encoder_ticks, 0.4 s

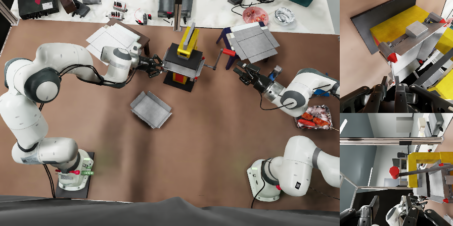R joints -108 51 119 -159 129 154 -91, 449 -296 370, 61 79 0, 0 0 -100, 51. L joints 5 26 -42 -119 -86 150 -6, 515 60 203, 10 -87 -49, 76 -25 60, 18. Camera -145 14 1286, 35 0 -94, 5 -100 2
819,2631,3404,243,3521,3796,1015,51,2107,2342,1572,700,1066,3753,1980,18

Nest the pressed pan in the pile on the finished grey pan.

819,2631,3404,243,3522,3796,1015,51,2078,2406,1585,749,1082,3776,1981,18
